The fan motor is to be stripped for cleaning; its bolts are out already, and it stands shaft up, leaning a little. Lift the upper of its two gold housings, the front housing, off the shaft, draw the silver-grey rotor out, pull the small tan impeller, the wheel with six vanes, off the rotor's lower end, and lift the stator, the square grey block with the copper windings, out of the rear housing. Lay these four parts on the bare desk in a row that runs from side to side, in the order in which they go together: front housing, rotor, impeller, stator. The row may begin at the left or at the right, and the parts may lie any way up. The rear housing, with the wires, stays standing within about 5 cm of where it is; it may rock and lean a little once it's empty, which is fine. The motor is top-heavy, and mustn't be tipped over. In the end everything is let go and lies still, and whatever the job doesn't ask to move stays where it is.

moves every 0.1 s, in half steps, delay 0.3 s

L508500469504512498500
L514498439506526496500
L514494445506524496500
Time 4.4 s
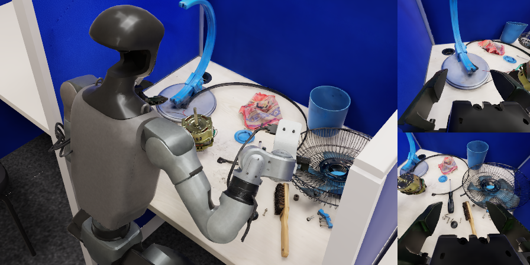C542 R549701451522560577595506469082e512695399 L472724542581529551553498415082e423717474

L518486443510528493500
L521490430509532491500
L516494441508526493500
L518492439508526493500
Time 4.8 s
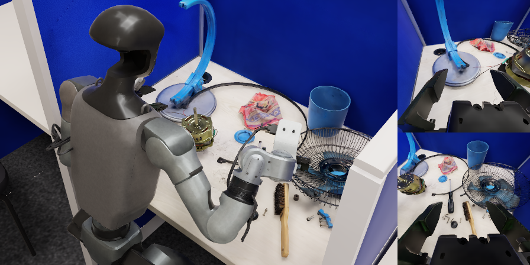C542 R549701451522560577595506469082e512695399 L474724534588526540542500409082e421717470

L519492430508530493500
L514494441506526494500
L516492443508526493500
L514494443506524494500
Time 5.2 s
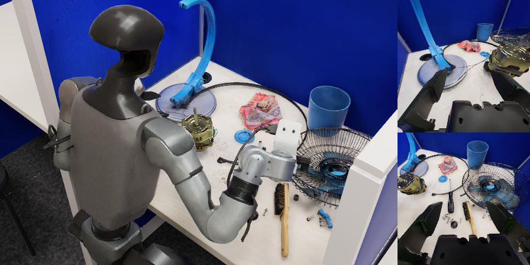C542 R549701451522560577595506469082e512695399 L477724522594522526526502403082e419715466

L512498441506524496500
L507500461504516498500
L506502468504514498500
L506502470502512498500
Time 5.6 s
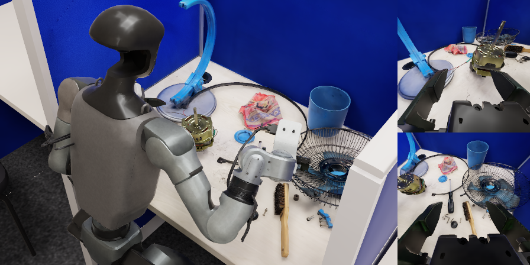C542 R549701451522560577595506469082e512695399 L479722512598518512511506401082e417714463

L504504468502512498500
L504502472500510500500
L502502476500510500500
L502502478500508500500
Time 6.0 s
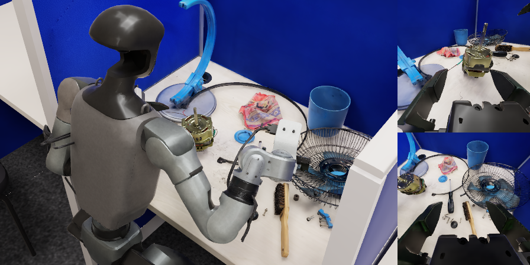C542 R549701451522560577595506469082e512695399 L481722507599515505504509400082e417713461

L503500480502508500500
L503502480502508500500
L501502482502508500500
L499504488
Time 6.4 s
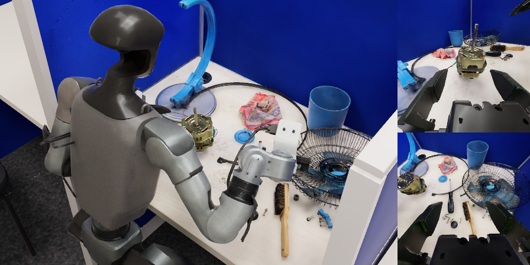C542 R549701451522560577595506469082e512695399 L481722504599515500499509400082e416713460

L497506492
L498506494
L498504496
L498504496
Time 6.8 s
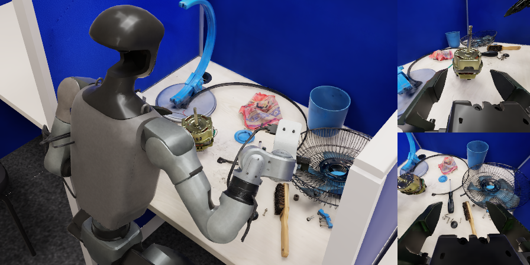C542 R549701451522560577595506469082e512695399 L482722502599514498496511401082e416713460

L498504496
L498504496
hold
hold
hold
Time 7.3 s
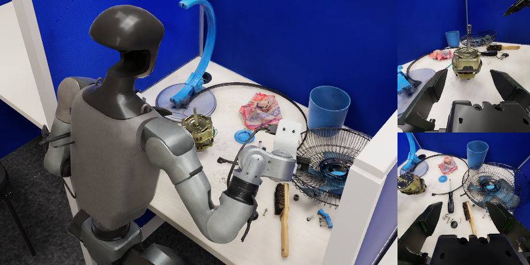C542 R549701451522560577595506469082e512695399 L482722502599515497496510401082e416713460

hold
L514498499500498500500
L526498500
L532496500500496500500
Re500500500 L522494500e504504504
L516494501
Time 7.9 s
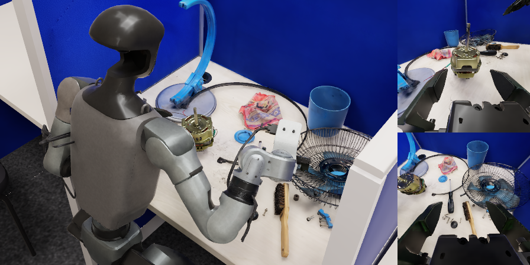C542 R549701451522560577595506469082e512695399 L483723501599516497496509401082e416713460

L516494501
L520496501
L520498501
L520498501
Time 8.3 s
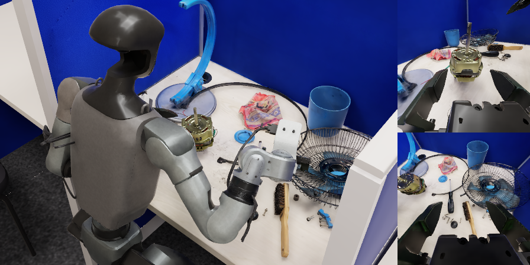C542 R549701451522560577595506469082e512695399 L486723501599516498497509400082e418713460

L520502501
L516500501
L510500501
L506498502
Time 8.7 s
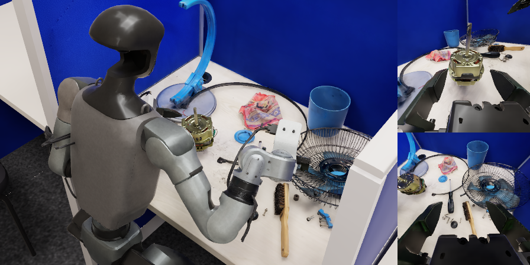C542 R549701451522560577595506469082e512695399 L489723501599516498497510401082e419714461

L504496502
L504496502
L504496502
L504496502
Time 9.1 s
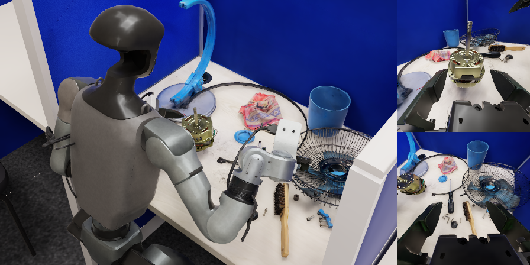C542 R549701451522560577595506469082e512695399 L490723501599516498496510401082e420714461

hold
hold
hold
hold
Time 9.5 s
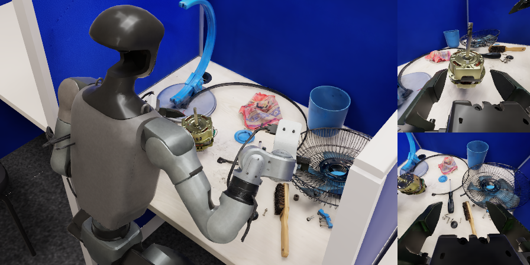C542 R549701451522560577595506469082e512695399 L491723501599516498497510401082e420714461

L502498502500500500460
L506496506500500500460
L506496504500500500460
L504496502500500500460
L500498500500500498460
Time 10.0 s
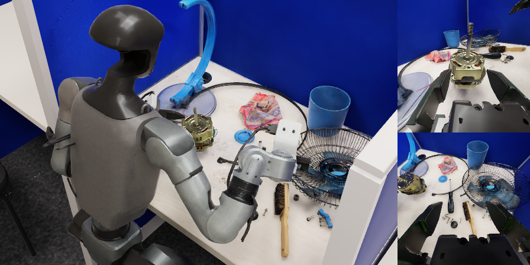C542 R549701451522560577595506469082e512695399 L491723502599516498497509400055e420715462

L500498500500500498460
hold
hold
L500478498
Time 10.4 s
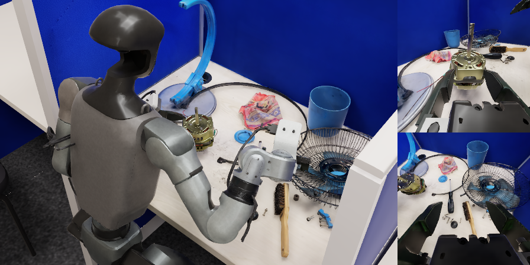C542 R549701451522560577595506469082e512695399 L491723502599516499497509400055e421715462

L498458496
L498434498502516500490
L496426500502532502490
L496422502502542504490
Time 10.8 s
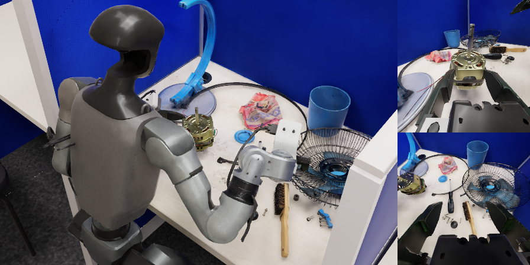C542 R549701451522560577595506469082e512695399 L491720502599516499497509400055e421715465

L492424503498542506490
L492428503496542506490
L492430503496540506490
L492458503496524504490e505476576
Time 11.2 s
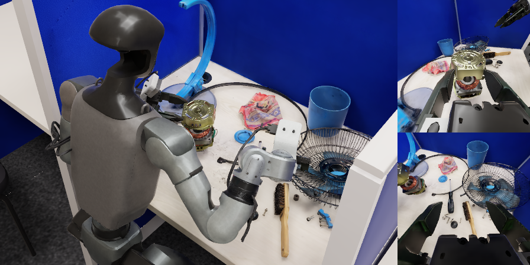C542 R549701451522560577595506469082e512695399 L492705502596517477474513404055e423716478

L492486505494508504490e492486535
L496498504
L498498506
L499500508
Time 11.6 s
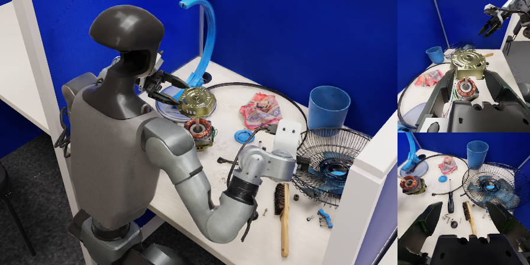C542 R549701451522560577595506469082e512695399 L491697501589519459456512411055e426714493

L499498508
L501500508
L500498504
hold
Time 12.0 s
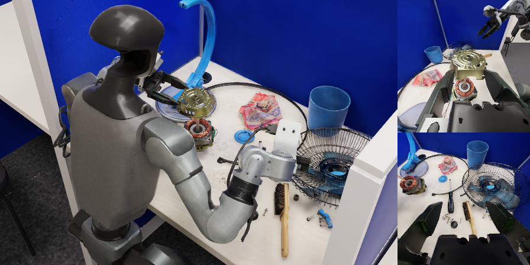C542 R549701451522560577595506469082e512695399 L491697502589519459457510410055e425714494

hold
hold
hold
L510500471493506492490
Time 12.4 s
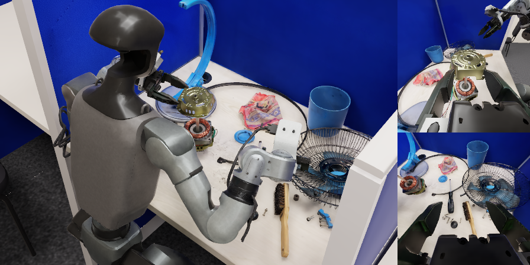C542 R549701451522560577595506469082e512695399 L491697502590519460458510410055e425714493

L522500442485512487490
L525500430483514485490
L525500426483514483490
L526502422481514481490e498512448
L525502428483514483490e497508454
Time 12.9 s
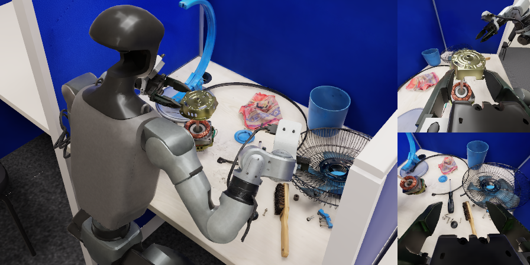C542 R549701451522560577595506469082e512695399 L494696496589510455454506411055e426716489

L523514426485514487490
L523526424487512491490
L516528441492508495490
L511540453502504506490
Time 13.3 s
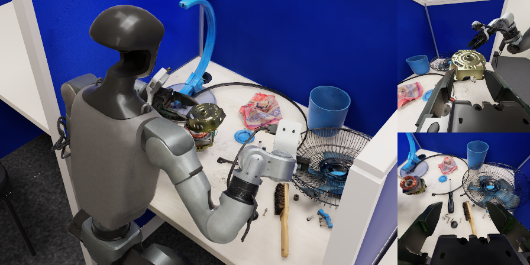C542 R549701451522560577595506469082e512695399 L498697484586497448448502414055e426718480

L507558457511500515490
L503562460511500517490
L501566460511500519490
L501568462511498519490
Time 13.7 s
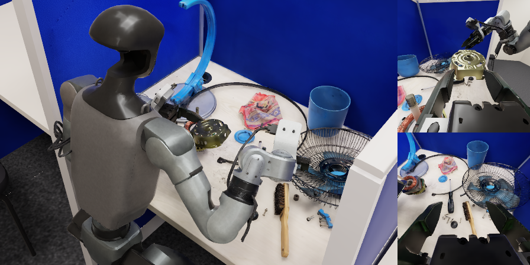C542 R549701451522560577595506469082e512695399 L500705476585499447447500415055e424717474

L501570462511498519490
L499570462513498519490
L499572462513498519490
L499568464511500517490
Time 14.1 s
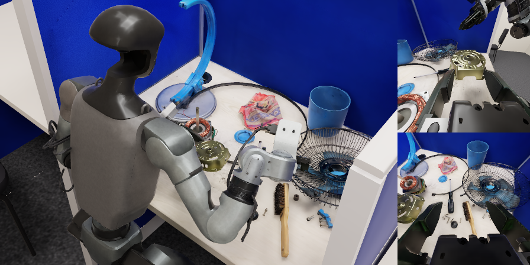C542 R549701451522560577595506469082e512695399 L500718470585514450449499414055e420716471

L500544472507500512490
L499536480503502508490
L499532484
L499534484500502504490
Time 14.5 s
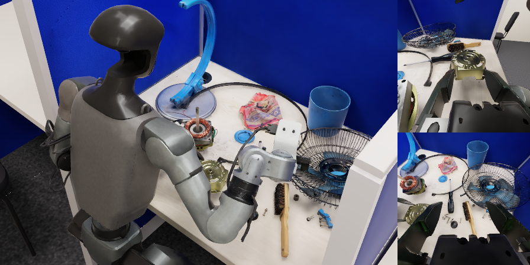C542 R549701451522560577595506469082e512695399 L500729467584527453451501413054e419716469

L499528486
L499522486
L499518486500504502490
L499514488
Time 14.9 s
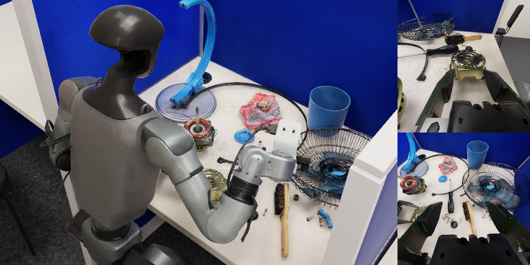C542 R549701451522560577595506469082e512695399 L500735466583531454451500413054e419716469

L501512486
L499514486500502500490
L501510486
L499508488
